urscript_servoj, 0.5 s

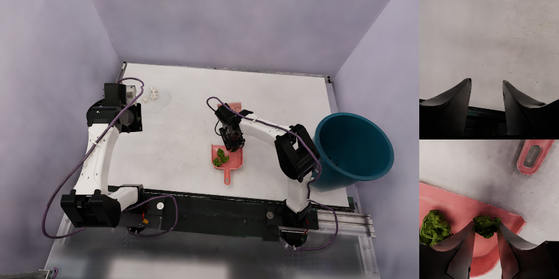R joints 42 114 79 -45 5 16, 282 -59 24, 19 5 -98, 43 -90 4, 25. L joints 4 65 67 -59 -2 -3, 250 334 202, 53 9 -84, 16 -99 -1, 39. Camera -161 19 947, 46 3 -89, 8 -100 1
servoj([0.7408, 1.9944, 1.3855, -0.7876, 0.0955, 0.2728]) # right
rq_move(179) # right
servoj([0.0750, 1.1292, 1.1610, -1.0348, -0.0334, -0.0547]) # left
rq_move(137) # left

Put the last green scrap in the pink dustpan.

servoj([0.7964, 1.9383, 1.3348, -0.7791, 0.0672, 0.3134]) # right
rq_move(186) # right
servoj([0.1118, 1.1388, 1.1398, -0.9570, 0.0058, -0.0016]) # left
rq_move(135) # left
